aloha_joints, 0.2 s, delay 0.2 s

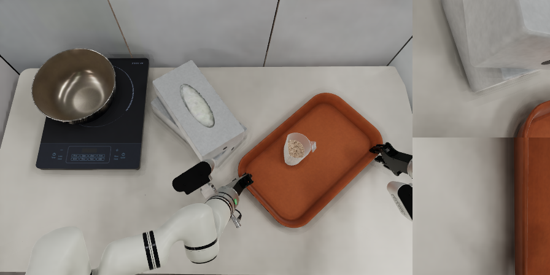R joints 20 87 -93 -39 -99 -47 15, 433 -431 37, 51 17 -85, 65 57 50, 26. L joints -45 -127 142 71 -5 -58 -114, 364 -64 37, 50 -29 -82, 34 -80 49, 26. Camera 158 -1 858, 37 3 -93, 1 -100 -3
[-0.779, -2.224, 2.470, 1.243, -0.096, -1.008, -1.991, 0.44, 0.355, 1.523, -1.623, -0.689, -1.720, -0.827, 0.260, 0.43]

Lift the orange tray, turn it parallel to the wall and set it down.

[-0.874, -2.199, 2.547, 1.165, -0.154, -0.938, -2.099, 0.42, 0.402, 1.550, -1.609, -0.589, -1.699, -0.810, 0.191, 0.42]
